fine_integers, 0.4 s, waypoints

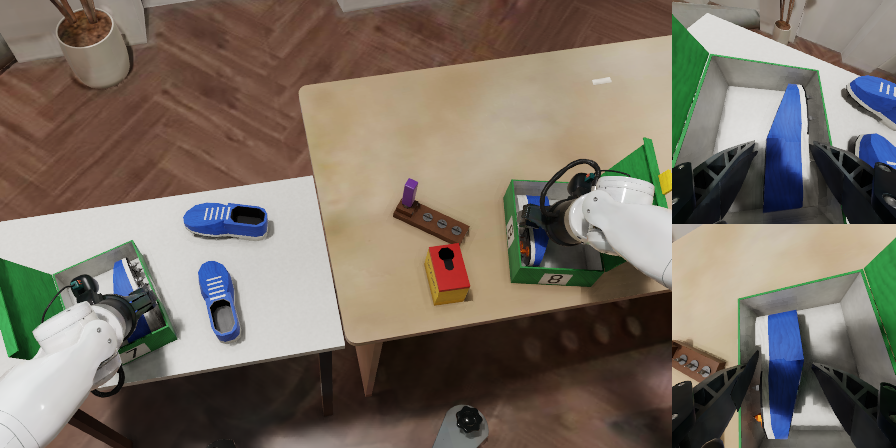R 538 -384 49, 43 6 -90, -30 -93 -20, 66. L 478 365 46, 56 1 -83, 32 -93 20, 65. Camera 41 62 1051, 48 -6 -88, -13 -99 0
53764,-38381,4894,-28902,5099,-6411,6595,47798,36479,4560,28542,5604,8724,6496

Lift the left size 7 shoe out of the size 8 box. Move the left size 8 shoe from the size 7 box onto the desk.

53763,-38379,4900,-28900,5108,-6408,1279,47965,36453,4641,28482,5596,8844,1222
